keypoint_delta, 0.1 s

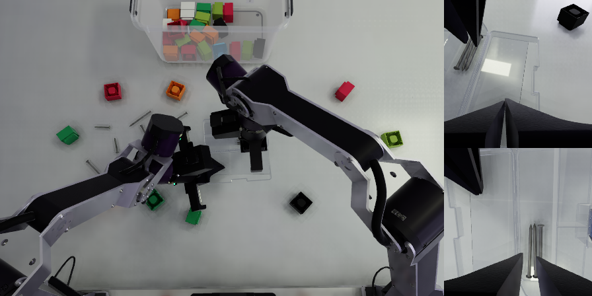R 48 721 197, 1 100 -2, -6 2 100, 11. L -20 738 142, 67 72 15, 21 2 -98, 0. Camera 751, -2 97 24, 100 2 0

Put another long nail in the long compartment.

R522476505494501494499500515 L498504497496503499496504499
